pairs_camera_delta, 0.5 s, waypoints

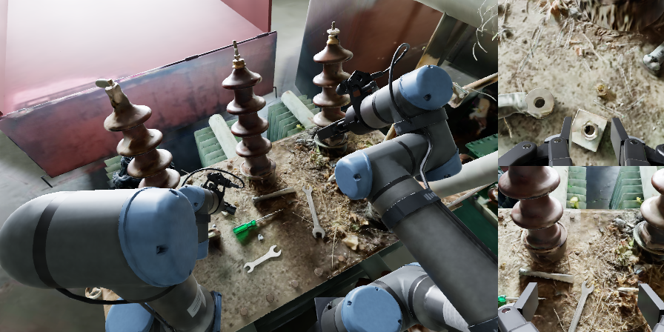R 234 -97 738, -23 11 97, 90 -35 25, 88. L -88 147 981, 23 20 95, 90 32 -29, 37. Camera 903, -2 -63 -78

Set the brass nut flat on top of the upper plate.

R: position x=+0 y=+0 z=+0 rotation rx=+0.0 ry=-0.1 rz=-0.1 | L: position x=-12 y=-45 z=-86 rotation rx=+0.5 ry=-0.1 rz=+0.0 grip=+50
